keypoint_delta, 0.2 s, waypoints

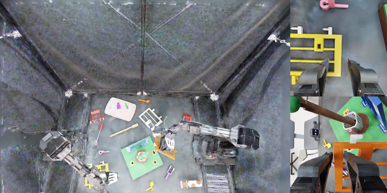R 122 1062 163, -51 71 -49, 4 58 81, 18. L -213 1199 31, -5 97 26, 98 0 20, 39. Camera 1249, 3 90 44, 100 -3 0

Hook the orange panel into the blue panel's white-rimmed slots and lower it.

R506501505484481499484465466 L501499500504501501495501500
